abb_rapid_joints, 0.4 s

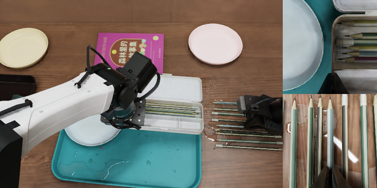R joints -19 120 72 -51 -27 -108, 330 -283 16, 1 47 -88, 100 -5 -2, 6. L joints -35 103 70 -47 -8 -31, 312 61 91, 23 1 -97, -6 -100 -2, 2. Camera 1 -14 729, 52 5 -85, 4 -100 -4
T_ROB_R: MoveAbsJ [-19.2,120.2,72.1,-51.4,-26.6,-108.1], vmax, fine, tool0;
T_ROB_R: g_MoveTo 6.0;
T_ROB_L: MoveAbsJ [-35.2,102.9,70.2,-46.7,-8.2,-30.6], vmax, fine, tool0;
T_ROB_L: g_MoveTo 2.0;

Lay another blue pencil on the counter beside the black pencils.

T_ROB_R: MoveAbsJ [-19.2,120.3,72.1,-51.4,-26.5,-108.1], vmax, fine, tool0;
T_ROB_R: g_MoveTo 21.0;
T_ROB_L: g_MoveTo 0.0;
